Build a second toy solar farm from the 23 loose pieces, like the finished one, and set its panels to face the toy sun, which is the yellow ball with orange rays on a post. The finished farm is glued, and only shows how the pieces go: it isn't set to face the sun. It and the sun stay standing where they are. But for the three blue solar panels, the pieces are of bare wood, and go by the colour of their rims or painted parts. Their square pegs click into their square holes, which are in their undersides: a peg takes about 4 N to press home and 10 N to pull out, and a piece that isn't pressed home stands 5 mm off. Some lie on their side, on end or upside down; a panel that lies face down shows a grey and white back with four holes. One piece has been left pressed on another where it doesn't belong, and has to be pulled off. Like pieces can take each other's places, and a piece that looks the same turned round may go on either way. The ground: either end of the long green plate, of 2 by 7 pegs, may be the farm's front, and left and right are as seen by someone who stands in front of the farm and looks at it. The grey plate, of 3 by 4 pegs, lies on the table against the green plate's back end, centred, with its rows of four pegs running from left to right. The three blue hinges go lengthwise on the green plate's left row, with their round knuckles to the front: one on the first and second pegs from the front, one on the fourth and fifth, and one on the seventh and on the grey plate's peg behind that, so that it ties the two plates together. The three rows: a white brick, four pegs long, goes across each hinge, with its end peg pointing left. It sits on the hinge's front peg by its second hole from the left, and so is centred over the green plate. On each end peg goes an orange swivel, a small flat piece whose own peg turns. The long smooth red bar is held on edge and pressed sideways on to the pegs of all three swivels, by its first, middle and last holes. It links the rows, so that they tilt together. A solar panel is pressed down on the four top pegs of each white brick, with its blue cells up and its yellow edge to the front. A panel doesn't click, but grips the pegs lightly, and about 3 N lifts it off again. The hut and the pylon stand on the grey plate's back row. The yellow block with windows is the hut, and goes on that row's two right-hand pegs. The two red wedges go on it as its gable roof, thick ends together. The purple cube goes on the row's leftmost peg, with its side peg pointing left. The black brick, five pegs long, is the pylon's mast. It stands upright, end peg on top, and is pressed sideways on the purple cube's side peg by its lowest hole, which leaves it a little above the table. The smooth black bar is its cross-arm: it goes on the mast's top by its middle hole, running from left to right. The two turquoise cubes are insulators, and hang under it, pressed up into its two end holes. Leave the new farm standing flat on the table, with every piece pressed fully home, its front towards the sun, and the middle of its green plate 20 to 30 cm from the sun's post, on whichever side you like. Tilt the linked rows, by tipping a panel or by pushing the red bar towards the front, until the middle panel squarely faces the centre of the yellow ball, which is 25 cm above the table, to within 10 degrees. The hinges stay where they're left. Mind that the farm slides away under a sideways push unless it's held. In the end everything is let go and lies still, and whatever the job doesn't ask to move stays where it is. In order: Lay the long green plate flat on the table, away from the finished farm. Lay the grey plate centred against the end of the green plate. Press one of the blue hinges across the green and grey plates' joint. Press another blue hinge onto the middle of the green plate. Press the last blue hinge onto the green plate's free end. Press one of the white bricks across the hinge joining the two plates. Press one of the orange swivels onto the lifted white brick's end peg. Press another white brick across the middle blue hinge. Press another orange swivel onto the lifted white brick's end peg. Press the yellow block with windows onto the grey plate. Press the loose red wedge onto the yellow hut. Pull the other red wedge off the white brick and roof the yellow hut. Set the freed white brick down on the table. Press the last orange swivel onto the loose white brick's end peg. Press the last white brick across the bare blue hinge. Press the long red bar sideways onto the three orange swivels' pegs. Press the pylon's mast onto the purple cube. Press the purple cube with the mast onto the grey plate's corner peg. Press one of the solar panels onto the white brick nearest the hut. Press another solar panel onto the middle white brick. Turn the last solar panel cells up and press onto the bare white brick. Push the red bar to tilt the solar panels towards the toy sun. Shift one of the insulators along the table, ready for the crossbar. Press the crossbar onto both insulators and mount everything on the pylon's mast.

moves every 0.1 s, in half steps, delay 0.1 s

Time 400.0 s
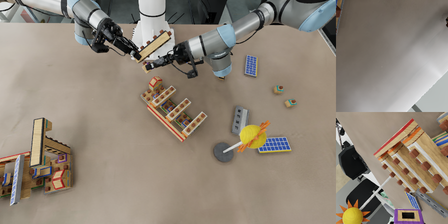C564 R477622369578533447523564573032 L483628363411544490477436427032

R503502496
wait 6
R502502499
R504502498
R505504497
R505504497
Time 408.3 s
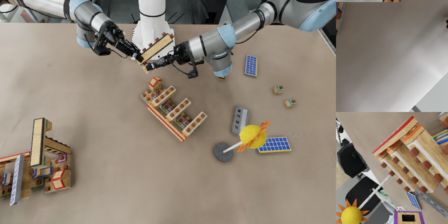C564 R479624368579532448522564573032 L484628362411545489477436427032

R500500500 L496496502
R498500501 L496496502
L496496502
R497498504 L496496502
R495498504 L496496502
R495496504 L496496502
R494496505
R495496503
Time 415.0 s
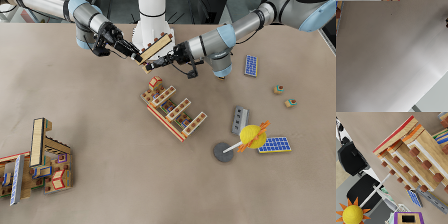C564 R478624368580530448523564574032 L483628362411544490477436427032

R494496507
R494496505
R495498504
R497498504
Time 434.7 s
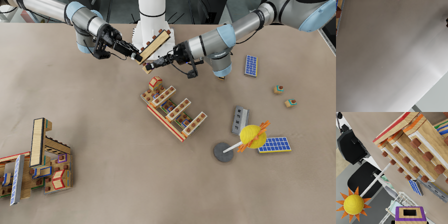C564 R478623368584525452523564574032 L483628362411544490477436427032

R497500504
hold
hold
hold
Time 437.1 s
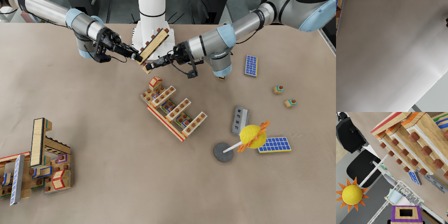C564 R478624368587520456523564573032 L483628363411544490477436427032

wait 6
R500500500
R499500498
hold
R501502497
R503502496
R503502496
R505504496
R505502496
R505502496
R504502498
hold
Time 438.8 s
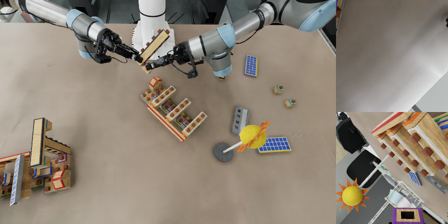C564 R479624368587520456523564573032 L483628362411544490477436427032

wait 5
R502502499
R502502499
R503502496
R505502496
R505502496
R505502496
R505502496
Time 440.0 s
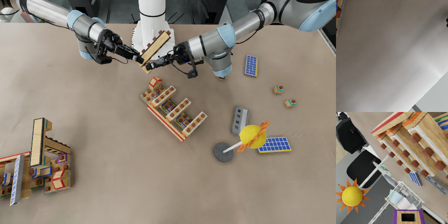C564 R480624367587520456523564573032 L483628363411544490477436427032

R505502496
R505504496
R505504496
R505504496
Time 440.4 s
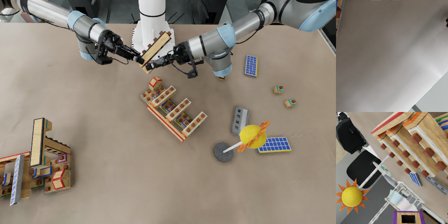C564 R480625367587520456523564573032 L483628362411544490477436427032

R505502496
R504502498
hold
hold
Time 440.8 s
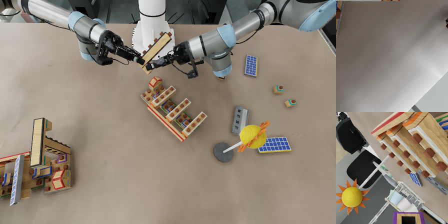C564 R481625366587520456523564573032 L483628362411544489477436427032

hold
hold
hold
R500502500
R501502497
hold
R503502496
hold
hold
hold
L497498504
R500500500 L497498504
L497498504
L497498504
L497498504
L497498504
R498498501 L497498504
R496498502 L497498504
R497498504 L497498504
R497498504 L497498504
R497498504 L497498504
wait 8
R497500499
hold
hold
hold
hold
hold
R500500500
hold
hold
hold
R500500500500500500514
R500500500500500500511
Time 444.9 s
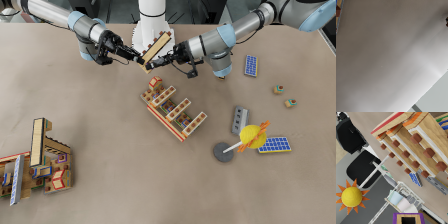C564 R480625366587520456523564573032 L483627363411544490477436427032

R500500500500500500511
R500500500500500500511
R482496509500500500511
R467492518
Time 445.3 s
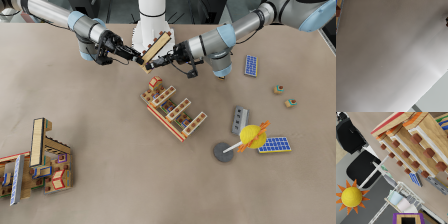C564 R480625366587520456523564573044 L483627363411544490477436427032

R449488527
R436484533
R439484531
R446486526
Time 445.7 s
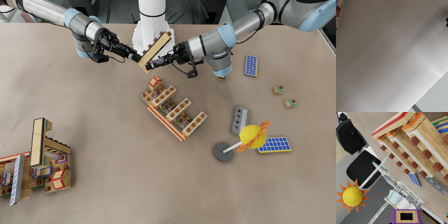C564 R475624369587520456522564573043 L483628363411544490477436427032

R464488517
R477492511
R487494506
R495496503
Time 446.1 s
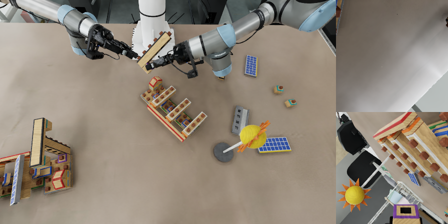C564 R470623372587520456522564573043 L483628363411544490477436427032

hold
hold
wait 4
R491512513509508496500 L496516497511492495490
R481524529515514490500 L493534494523482489490
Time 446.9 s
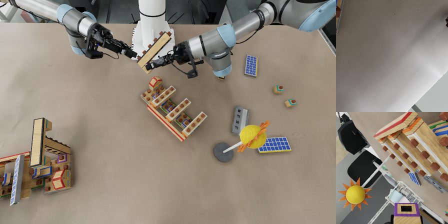C564 R470622372587520456523564573043 L483628362411544490477436427032

R466542549533530482500 L484558490545460478490
R455558568545542474500 L477578489566440471490
R450564572551546471500 L471594485582418463490
R449564573551546471500 L470604483592400456490
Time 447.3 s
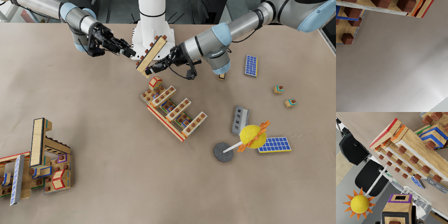C564 R467626377584519449534554577043 L482634361417553485484450415032

R457554563541536478500 L470610483591386454490
R464544550532528483500 L473614484588378452490
R474530534520518491500 L475608485575378453490
R483520521513510494500 L479604488564380454490
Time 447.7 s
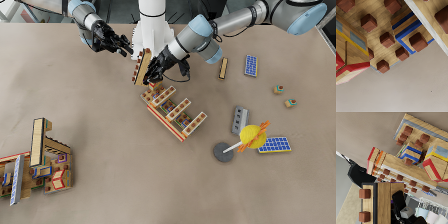C564 R461632384577521440552535578043 L478647358438575477520486403032

R490512511505506497500 L483592493549394459490
R496508506 L488586494536408465490
R497506504 L493574499523436474490
R499504503 L496564500514460482490
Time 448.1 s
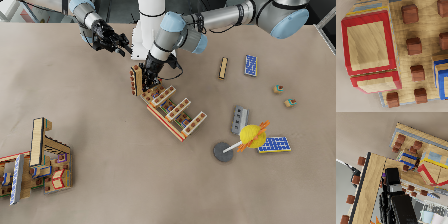C564 R460634386575522438555532577043 L476659356464590474560500420032

L496544502506478490490
L497528504505490496490
L497516504
L497508504
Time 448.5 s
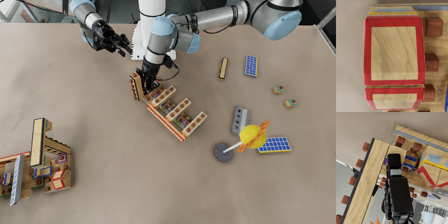C564 R460634387575522437555531577043 L476664356473592473570500428032

L497506504
L495504504
L495502504
L497500504
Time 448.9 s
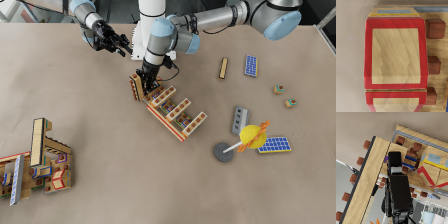C564 R460634387575522437555532577043 L476665356473593474570500429032

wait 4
L500500500
L500504500
L500506500
L500508500
L502510499
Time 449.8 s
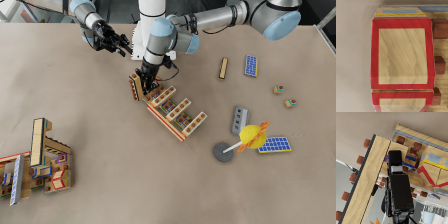C564 R460634387575522438555532577043 L475665357473593474570501429032

L504510498
L504510498
L502508499
L502508499
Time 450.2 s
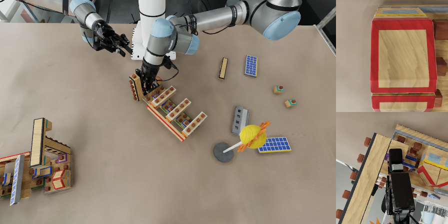C564 R460634387575522438555532577043 L475666357472593474570501429032

L502508499
L502508499
L502508499
L502508499
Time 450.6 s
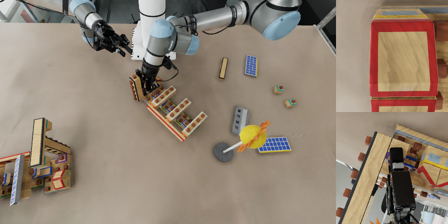C564 R460634387575522438555532577043 L475667357473593474570501428032

L502510499
L502510499
L502508499
L502506499
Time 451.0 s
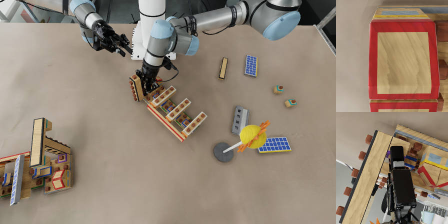C564 R460634387575522438555532577043 L475667357473593474570500428032

L502504499
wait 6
L500502500
L502506499
L502508499
L503510501
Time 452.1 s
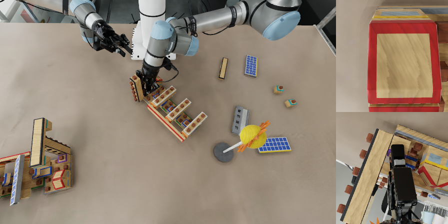C564 R460634387575522437555532577043 L475668357473593474570500429032

L503508501
L503508501
L504508503
L504510503
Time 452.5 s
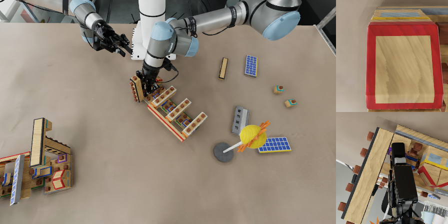C564 R460634387575522437555532577043 L475669356473593474570500429032

L506510504
L504510503
L504508505
L500500500
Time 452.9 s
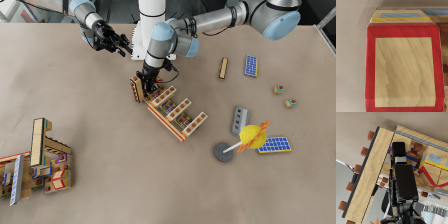C564 R460634387575522437555532577043 L476669356472592473570500429032

hold
L500498500
L501496502
L503496501
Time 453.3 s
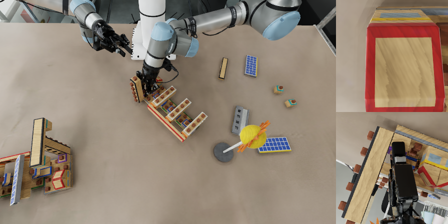C564 R460634387575522438555532577043 L475669356473592473570500429032

L504494503
L504494503
L503492501
L500492500
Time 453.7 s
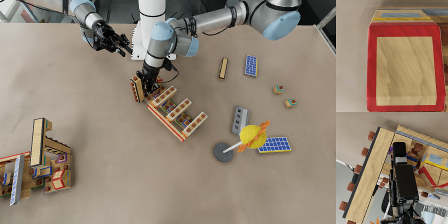C564 R460634387575522438555532577043 L476669357473593474570500429032

L500492500
L500492500
L500492500
L500492500
L499494498
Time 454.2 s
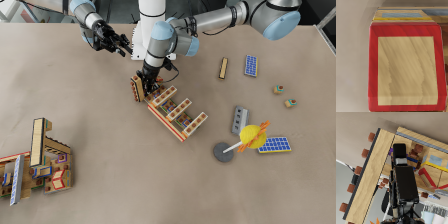C564 R460634387575522438555532577043 L476669357473593474570500429032

L499494498
L499496498
hold
hold
